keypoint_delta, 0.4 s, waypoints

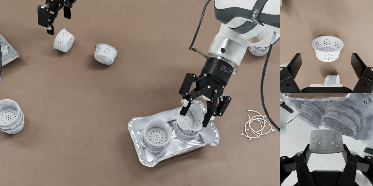R 188 750 339, -43 37 -82, 84 50 -22, 69. L -190 777 647, -4 98 -21, 43 20 88, 88. Camera 867, 6 88 48, 100 -7 0

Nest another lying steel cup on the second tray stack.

R500500500534520491466480509 L501504503496500494500500502
